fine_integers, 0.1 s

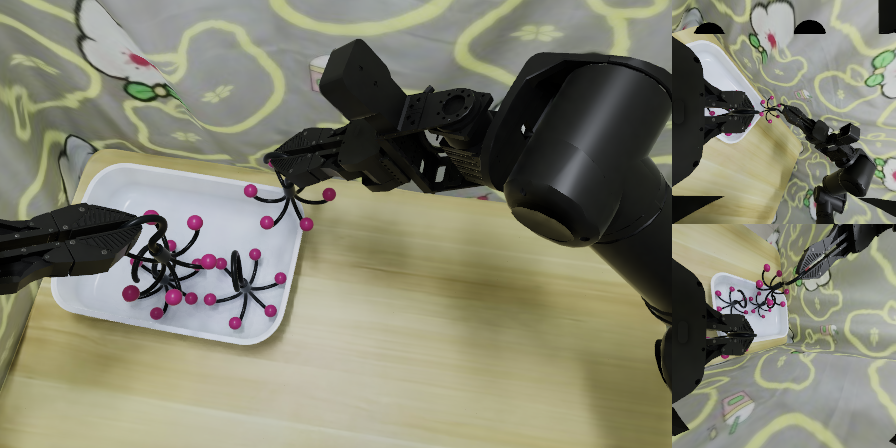R 436 112 247, 12 75 -65, 99 -15 0, 8. L 298 249 311, 52 -57 -64, -74 -67 -1, 8. Camera 157 10 772, 36 5 -93, 14 -99 0
43605,11211,24710,-18538,-15897,-8632,835,29811,24932,31066,23512,-10482,11126,829

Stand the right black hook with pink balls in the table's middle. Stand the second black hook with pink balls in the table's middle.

44629,7123,24442,-19360,-15126,-8916,0,28095,19150,29885,21918,-12465,10171,0
